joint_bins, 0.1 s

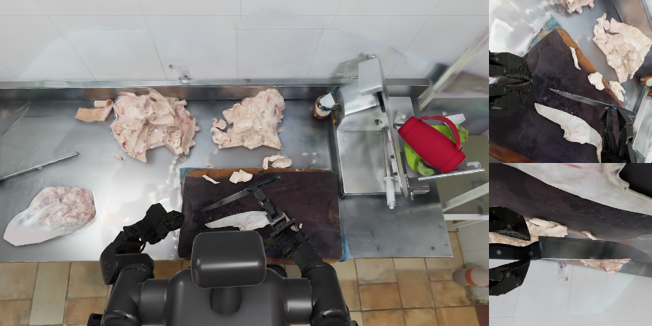R joints 33 -18 6 -123 89 -17 0, 375 -87 121, 83 52 -19, 9 20 98, 31. L joints 35 23 7 -161 -27 63 -68, 269 177 137, 43 -51 -74, -77 -64 0, 0. Camera 28 -32 1343, 35 -1 -94, -1 -100 1

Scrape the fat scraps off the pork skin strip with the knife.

129 128 127 124 121 127 141 0 128 128 128 128 128 128 128 0
